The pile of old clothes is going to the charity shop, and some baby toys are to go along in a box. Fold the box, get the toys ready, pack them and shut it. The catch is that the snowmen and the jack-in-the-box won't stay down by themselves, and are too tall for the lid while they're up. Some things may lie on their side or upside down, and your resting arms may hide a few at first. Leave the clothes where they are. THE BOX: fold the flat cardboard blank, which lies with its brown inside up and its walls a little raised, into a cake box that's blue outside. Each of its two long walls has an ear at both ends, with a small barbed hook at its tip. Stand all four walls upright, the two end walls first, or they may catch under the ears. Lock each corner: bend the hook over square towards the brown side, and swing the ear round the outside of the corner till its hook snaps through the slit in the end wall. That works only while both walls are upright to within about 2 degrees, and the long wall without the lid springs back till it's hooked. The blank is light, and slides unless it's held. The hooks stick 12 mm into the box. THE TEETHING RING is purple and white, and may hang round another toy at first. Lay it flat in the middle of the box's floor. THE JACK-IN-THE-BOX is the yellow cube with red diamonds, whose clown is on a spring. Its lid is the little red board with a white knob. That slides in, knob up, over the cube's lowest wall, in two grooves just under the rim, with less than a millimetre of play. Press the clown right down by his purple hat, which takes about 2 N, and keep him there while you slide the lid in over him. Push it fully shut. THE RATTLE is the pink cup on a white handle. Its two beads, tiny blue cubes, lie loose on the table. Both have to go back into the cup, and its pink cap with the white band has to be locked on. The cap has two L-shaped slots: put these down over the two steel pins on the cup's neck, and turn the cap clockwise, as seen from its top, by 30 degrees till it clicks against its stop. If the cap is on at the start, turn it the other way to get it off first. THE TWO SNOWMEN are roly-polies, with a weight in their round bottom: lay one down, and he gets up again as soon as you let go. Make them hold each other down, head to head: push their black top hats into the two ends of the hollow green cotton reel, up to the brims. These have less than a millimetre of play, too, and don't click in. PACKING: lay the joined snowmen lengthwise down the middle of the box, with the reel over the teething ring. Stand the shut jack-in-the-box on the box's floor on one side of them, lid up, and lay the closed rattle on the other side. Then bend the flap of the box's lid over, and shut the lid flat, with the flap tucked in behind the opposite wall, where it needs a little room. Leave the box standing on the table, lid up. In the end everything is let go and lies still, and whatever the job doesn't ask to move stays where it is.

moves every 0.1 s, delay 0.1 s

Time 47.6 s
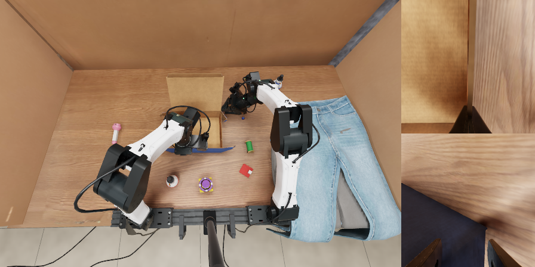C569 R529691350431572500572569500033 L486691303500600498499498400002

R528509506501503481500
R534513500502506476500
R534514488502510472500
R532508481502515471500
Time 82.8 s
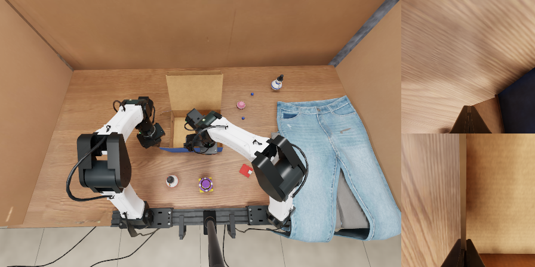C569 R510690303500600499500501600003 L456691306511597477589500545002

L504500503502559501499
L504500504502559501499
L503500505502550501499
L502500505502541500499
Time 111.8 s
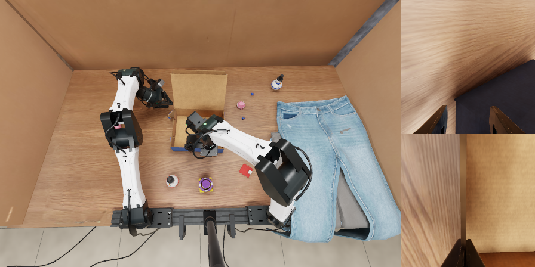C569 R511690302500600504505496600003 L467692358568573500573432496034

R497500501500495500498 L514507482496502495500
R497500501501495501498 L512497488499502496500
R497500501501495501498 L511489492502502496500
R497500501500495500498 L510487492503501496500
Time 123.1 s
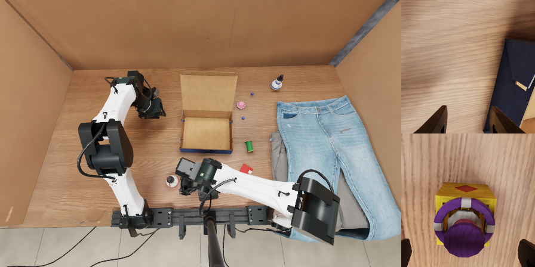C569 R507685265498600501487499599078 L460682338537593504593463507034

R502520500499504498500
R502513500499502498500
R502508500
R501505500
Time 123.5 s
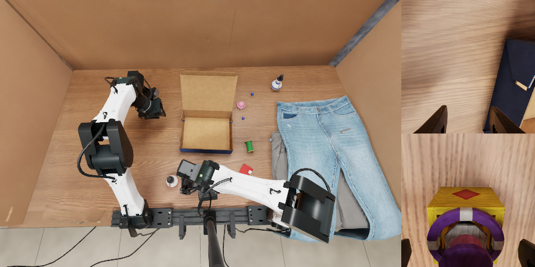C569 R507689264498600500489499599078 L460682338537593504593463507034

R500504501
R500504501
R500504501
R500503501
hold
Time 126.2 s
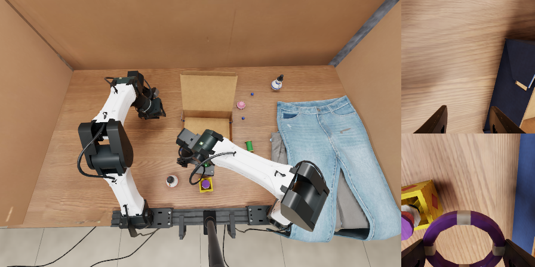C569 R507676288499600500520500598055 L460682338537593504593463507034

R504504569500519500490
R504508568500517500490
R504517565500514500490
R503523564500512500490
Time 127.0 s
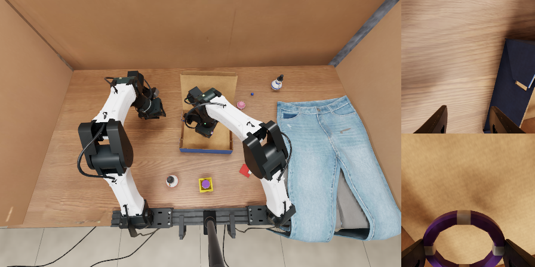C569 R509690324500600499548501588055 L460682338537593504593463507034

R500524505
R504529499
R507531495496501497490
R507528494496501497490
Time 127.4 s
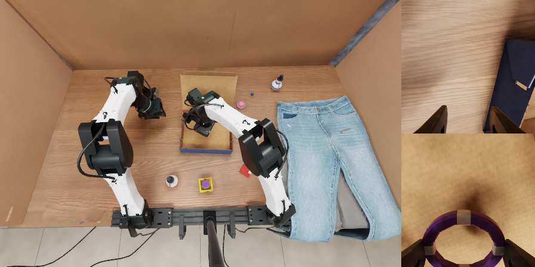C569 R508697327498600502548499588055 L460682338537593504593463507034

R506518496498501498490
R506511496
R506507497
R506505497
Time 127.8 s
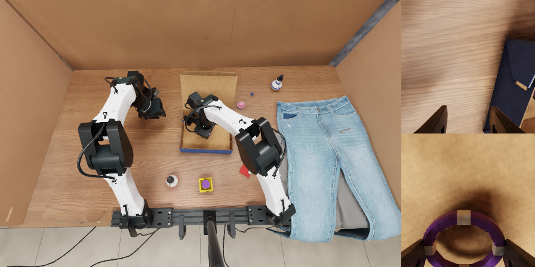C569 R508700326499600501548500588055 L460682338537593504593463507034

R505504497
R505504497
R505504498
R503502500
R502501501
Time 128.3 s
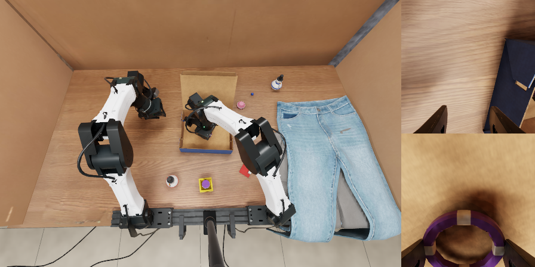C569 R509701325500600500549500587055 L460682338537593504593463507034

hold
hold
hold
R500501500499500500530 L500500500500500500540
R500501500499500500530 L500500500500500500540
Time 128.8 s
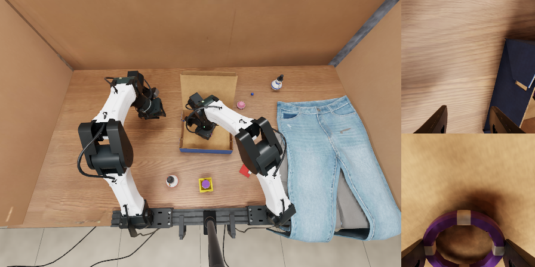C569 R509701326500600500549500587066 L460682338537593504593463507056

R500500500500500500517 L500500500500500500524
L500500500500500500507
hold
hold
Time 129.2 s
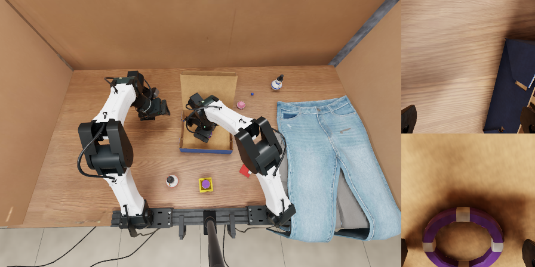C569 R510702326500600500549500587083 L460682338537593504593463507079

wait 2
R499481500 L510500478501509502500
R500464500 L519500456503517504500
R503450498503500504500 L527493443506523505500
R505441498508500508500 L532478446513528506500
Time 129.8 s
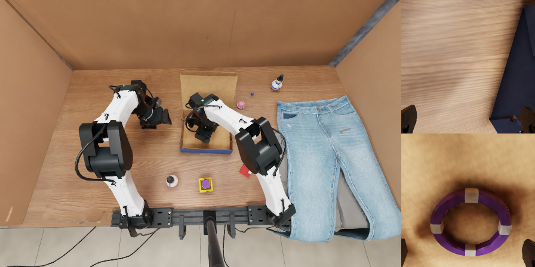C569 R511698323503600495549503587083 L463688324536593493593464501079

R521440482511501513500 L534476450515533507500
R537448465511501515500 L533482449515536509500
R546464454510500517500 L534487449514538509500
R548477450510499518500 L534489449514539510500
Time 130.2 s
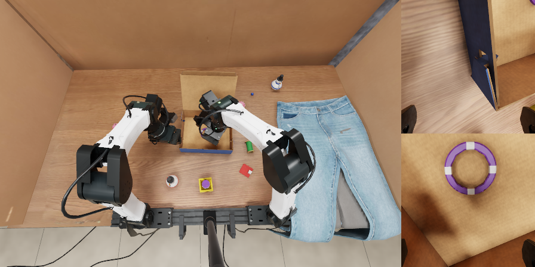C569 R523682315490599509553498585083 L476683303529595490589469466079

R548487447510498519500 L534488451515539509500
R547492446510498519500 L534489451515539509500
R545495446510497520500 L535489452515538508500
R543497447511496520500 L535490453514537508500
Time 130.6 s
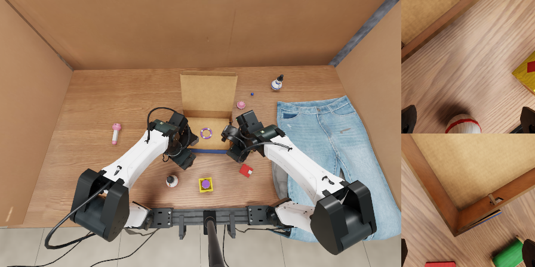C569 R543680297474594521558498581083 L489682283517598488568479429079

R540505450512494519500 L536490456514538508500
R537512452512493519500 L536490458514538508500
R529524456511491517500 L535493468514537507500
R521531462514488516500 L535493479514536506500
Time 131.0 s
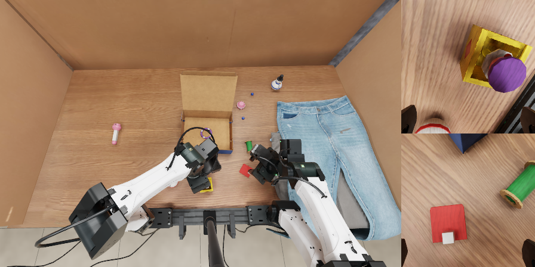C569 R562686280461587530566503575083 L501682266505599491532490406079

R502524479514486511500 L525497496512524504500
R488514494513484507500 L515502505509514501500
R485502504511487504500 L508500509507506499500
R489499502506493504500 L507497508506504499500
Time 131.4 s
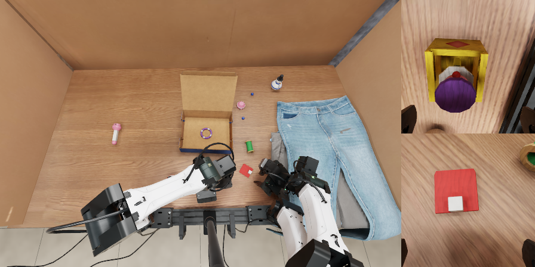C569 R564693276453581534560501580083 L506683262500600495514495401079

R490499499504495504500 L505496506505503499500
R492499499503496503500 L505496506505503499500
R492499499503496503500 L505495506505503499500
R493499499503497503500 L505495506505503499500
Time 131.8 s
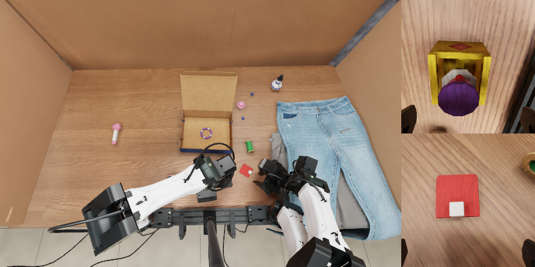C569 R563693276451580534558501582083 L506684263499600496514496401079

R494499499503497502500 L505495506505502498500
R496499500 L506495504504502498500
R498499501 L504495502502501498500
L504495502
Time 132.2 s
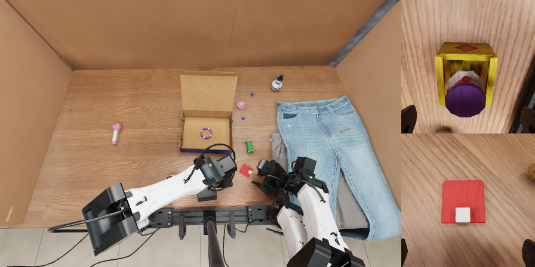C569 R562693276449579535556500583083 L506684264499600499512499401079

L503496501
L502496501
L501497500
L501497500
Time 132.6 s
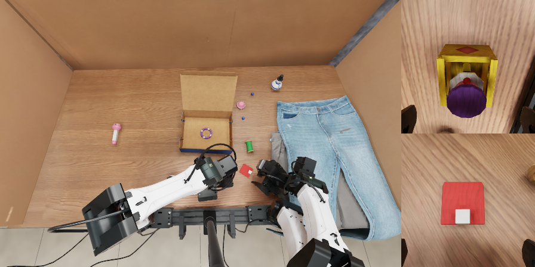C569 R561693276448578535556500583083 L507683264500600500512500401079

L501498500
hold
hold
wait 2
R496506503499500500460 L501511500
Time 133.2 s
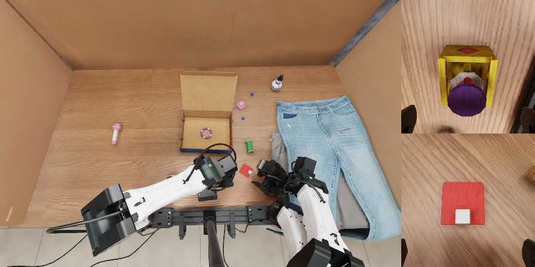C569 R561693276449578535556500583083 L507683264500600500512500401079

R492511504499500500460 L501520501500501500500
R492511501497501501472 L496522498
R493512498494503501490 L488528494497501506500
R495511500495504501495 L487530493496501507500
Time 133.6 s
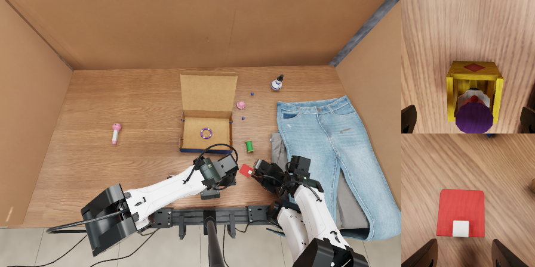C569 R559696278448577536552496585035 L511684266507600504512503401079

R495511500495504501500 L487531493496501507500
R496510499495504500500 L486529493496501507500
R498508499495503500500 L487525493496501507500
R500507499495504500500 L486524493496500507500
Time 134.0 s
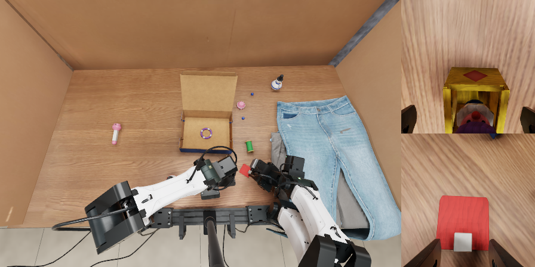C569 R556698278447577535553497585035 L511689266506600503511503401079

R500507499496503500500 L487524493497500507500
R499507499497503500500 L486525493496500507500
R499507499496502499500 L486525493496500507500
R500505499496502499500 L486522492496500507500
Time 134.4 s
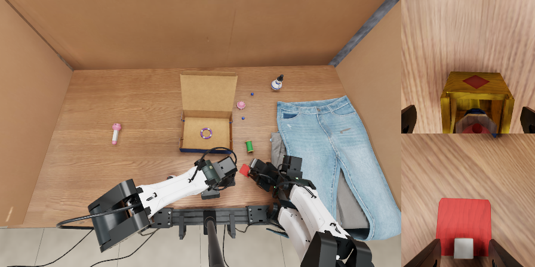C569 R555699279447577535553498585035 L511692267506600503511503401079

R502504499496503499500 L485519492496500507500
R503503500498503499500 L486517492497500507500
R503503500498503499500 L486516493497500507500
R502503499498502499500 L486516493497500507500
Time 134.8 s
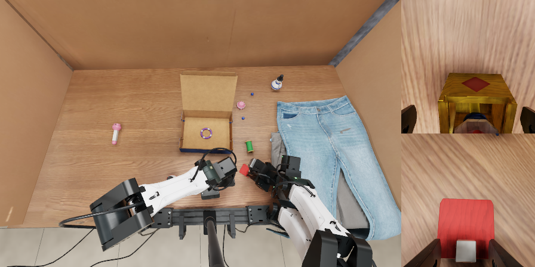C569 R555700279448578535554499584035 L511692266506600503511502401079

R502502499 L487516492496500506500
L489513494497500505500
L494507497498500503500
L498503499
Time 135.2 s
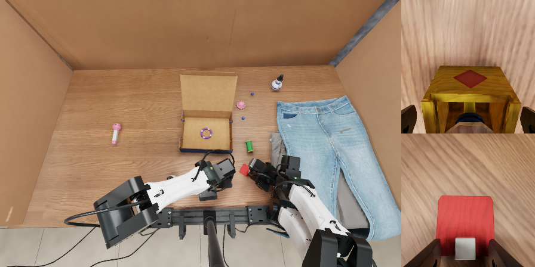C569 R556700279449579534555499584035 L508696265501600500511500401079

hold
hold
hold
R500500500500500501471 L499500500500500500463
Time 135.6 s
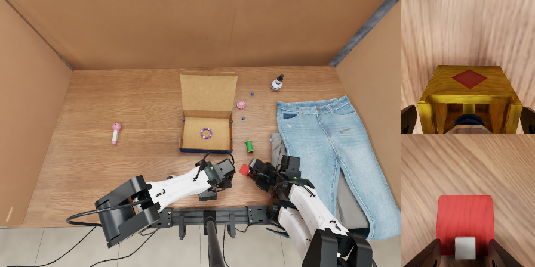C569 R556700278449579534555499584035 L508696265500600500511500401079

R500500500500500501471 L499500500500500500463
R499499500500500500489 L500500500500500500483
R499499501500500500494 L500500500500500500489
R500499501501500500494 L500500500500500500489
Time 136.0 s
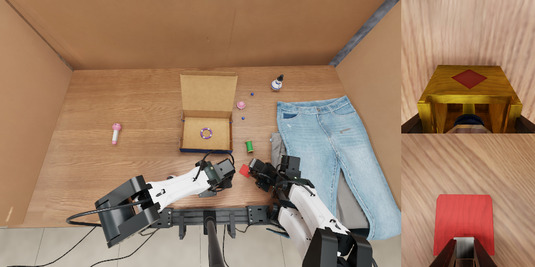C569 R556701278449579534555500584013 L508696265500600500511500401054

R500499501501500500494 L500500500500500500489
R500483501 L507489506
R500467501 L515479512
R501459521504501500490 L526482520
R501458541507502499490 L535490525502501495490
R499466540504503500490 L530498523501500497490
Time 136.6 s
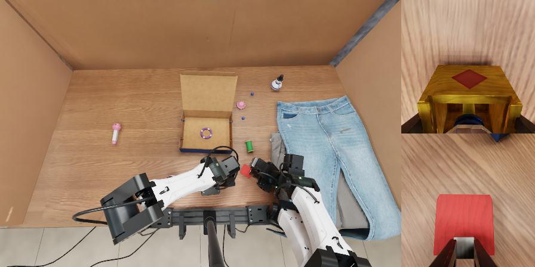C569 R555691281448579534555500584013 L513694267498600499510499400054

R499473539501505500490 L519501517
R500475542501506499490 L513501512501499497490
R500474546501507499490 L510501509501499496490
R500479537501506499490 L509500509501499496490
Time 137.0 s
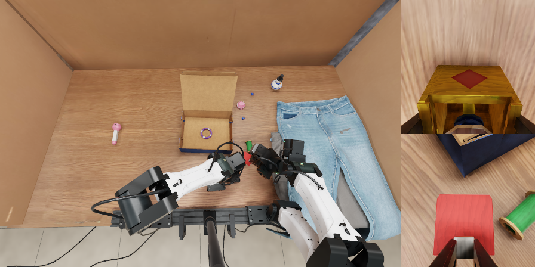C569 R555684292449579535557501582013 L516696270498600499509499400054

R500480537501506499490 L506499507
R500479540501506500490 L505499506
R500476543502506500490 L505499506
R500479537503505499490 L505499506
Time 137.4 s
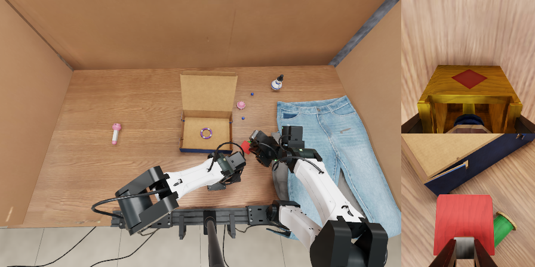C569 R554679303451579536562502579013 L516696270498600499509499400054

R499482531502504499490 L505499506
R499485528502504499490 L505499505
R500485526502503499490 L505499505
R500487522502503499490 L505499506
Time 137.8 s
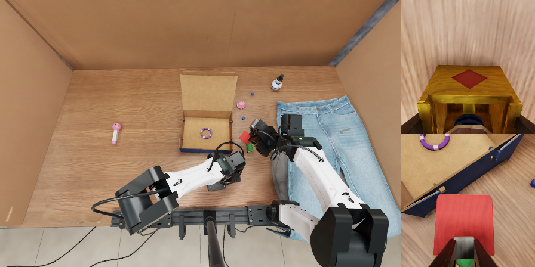C569 R554675310452579538564502577013 L516696270499600499509499400054

R500488520502502499490 L505499506
R500489517 L505499505
R500491514 L505499506
R500491513 L505499506
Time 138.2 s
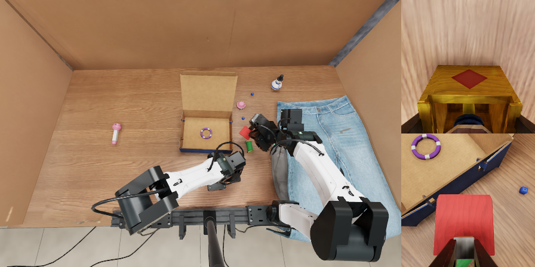C569 R554673314453579540565501576013 L516696270499600499509499400054

R499492513501502499490 L505499505
R499491515 L505499505
R500491514 L505499506
R500492512 L505499506
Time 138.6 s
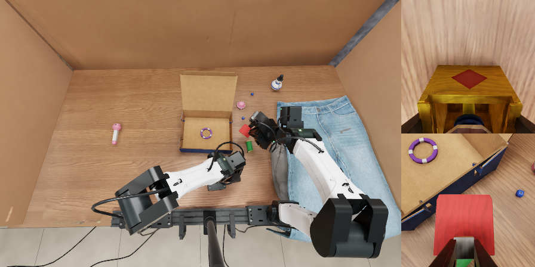C569 R554672316453579540566501575013 L516696270499600499509499400054

R500494509 L505499505
R500495507 L505499505
R500495507 L505499506
R500495507 L505499506
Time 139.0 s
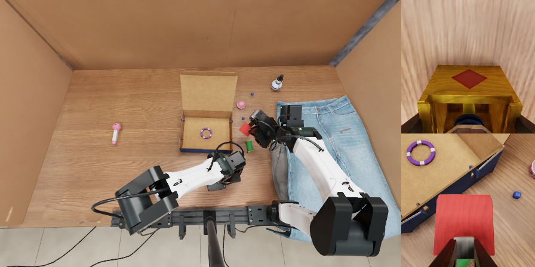C569 R554672316453579540566501575013 L516696270499600498509499400054

R500495506 L505499505
R500497503 L505499505
L505499505
L505499506
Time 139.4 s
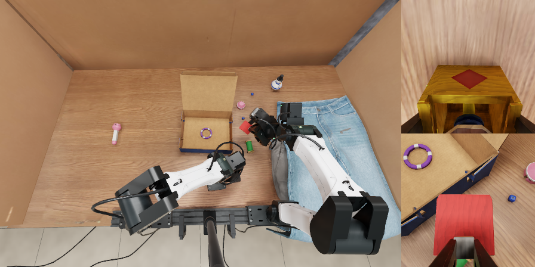C569 R554671318454579541566500575013 L516696270499600498509499400054

L505499506
L505499505
L505499505
L505499505
L505499505501499499528
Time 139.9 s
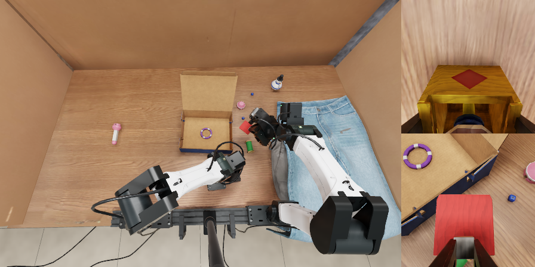C569 R554671318454579541567500575013 L516696270499600498509498400054

L505499505501499499528
L503498504501500499517
L502496502
L502496501
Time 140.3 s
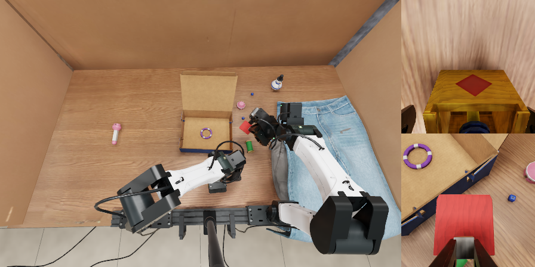C569 R554671318454579541567500575013 L517697271500600498510499401081

L501496501
L501480501
L500465500
L501458501500495497500
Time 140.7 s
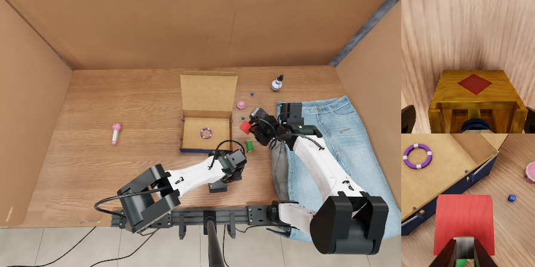C569 R554671318454579541567500575013 L517694271498600497510498401081

L503457502500491493500
L501467500495477488500
L500476497489465484500
L498483492485456482500
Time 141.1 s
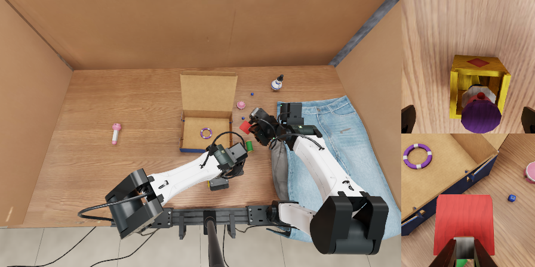C569 R554671318454579541567500575013 L518682274508600497526495404081

L496489487481453482500
L495492483479452482500
L495492484478451482500
L495491483477451482500
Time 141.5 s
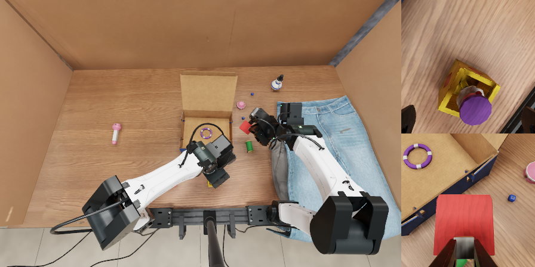C569 R554671318454579541567500575013 L517679274531595495564475427081

L495492484476450482500
L495494484475450482500
L494496485475450482500
L493501486476457485500
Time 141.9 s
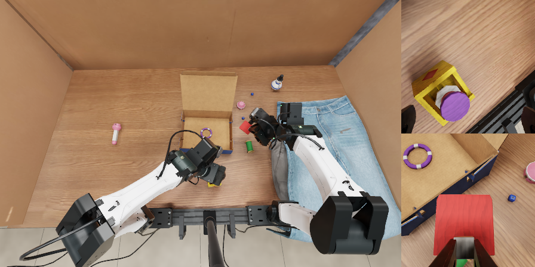C569 R554671318454579541567500575013 L517676273554584502581449469081

L492507487478463488500
L493515489482475493500
L493519489487485497500
L494516490491493500500
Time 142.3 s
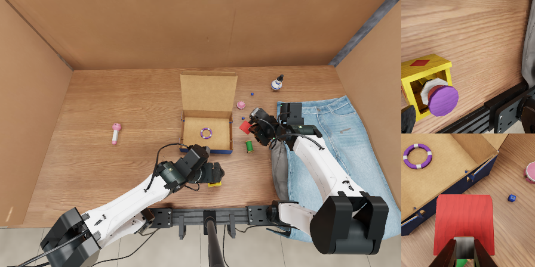C569 R554671318454579541567500575013 L517677273562578508578438501081

L494512491493496501500
L495509492495498501500
L496509492496499501500
L495509491496499501500
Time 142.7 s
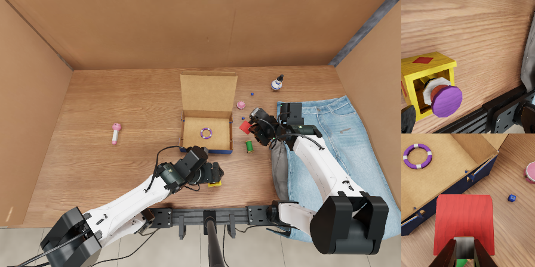C569 R554671318454579541567500575013 L516678272562578508578438505081

L495509491496500501500
L497507493497500501500
L499502495
L500501496
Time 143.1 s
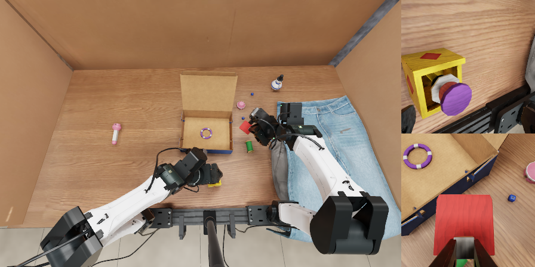C569 R554671318454579541567500575013 L515680271561579507579439507081

L500500497
hold
hold
hold
L500499500500500499460
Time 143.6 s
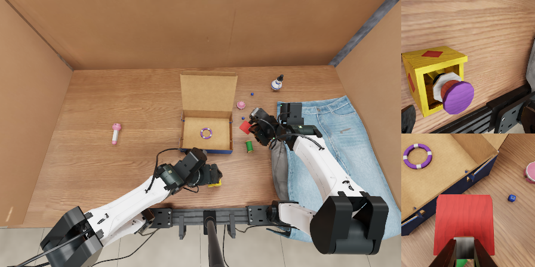C569 R554671318454579541567500575013 L515680271561579506579439508081

L500500500500500499460
L500500500500500500460
L501499501500500500460
L501499501501500500471
